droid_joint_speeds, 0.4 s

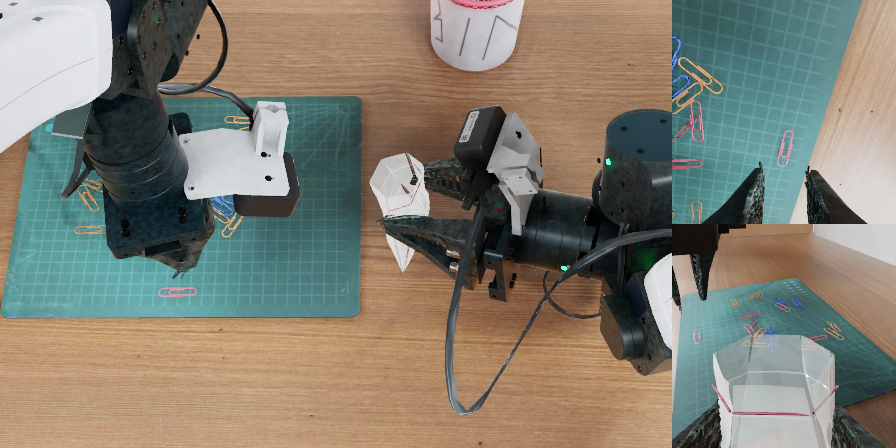R joints 13 123 40 63 -56 -15, 368 -16 70, 32 93 -19, 94 -33 -2, 48. L joints -14 108 77 -59 5 64, 329 156 70, -4 -9 -100, -97 -24 6, 22. Camera -22 7 715, 50 5 -87, 4 -100 -3

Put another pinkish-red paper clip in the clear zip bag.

[0.00, 0.00, 0.00, 0.00, 0.00, 0.00, 0.54, -0.02, 0.04, -0.13, 0.22, -0.07, 0.23, 0.76]
